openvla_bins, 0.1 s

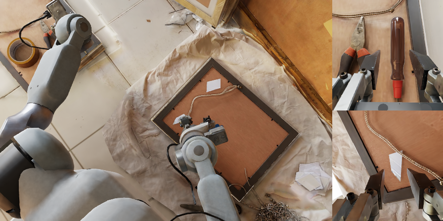R 62 39 1275, -9 -25 96, 33 91 26, 32. L -359 -306 1327, -35 -29 89, 80 -59 12, 39. Camera 1329, 0 -18 -98

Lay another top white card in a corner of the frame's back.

147 137 124 125 127 140 80 134 142 113 129 128 128 101
